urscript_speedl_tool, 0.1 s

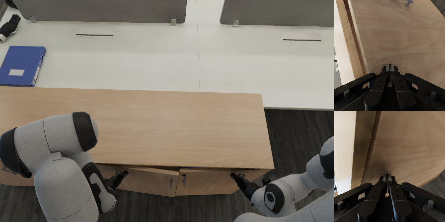R 325 1149 237, -42 62 66, 34 78 -52, 1. L -209 1151 250, 49 63 61, -38 78 -50, 1. Camera 1504, 0 89 46, 100 0 0

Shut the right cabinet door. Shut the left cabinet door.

speedl(in_tool([0.000, 0.000, 0.000, 0.00, 0.00, 0.00]), a=5) # right
rq_move(254) # right
speedl(in_tool([0.000, 0.000, 0.000, -0.04, -0.03, 0.03]), a=5) # left
rq_move(255) # left
